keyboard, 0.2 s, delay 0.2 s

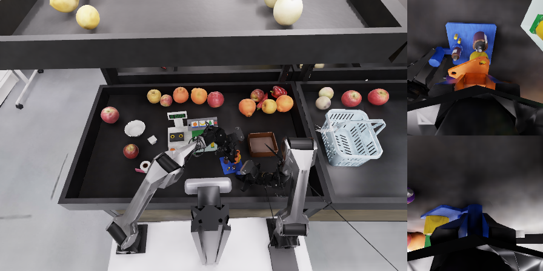R 150 1053 448, -63 65 42, -56 -2 -83, 21. L 122 981 530, 43 90 7, -24 3 97, 34. Camera 1084, -2 84 54, 100 2 0

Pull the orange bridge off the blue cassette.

R> d1 w1 x21 L> x34
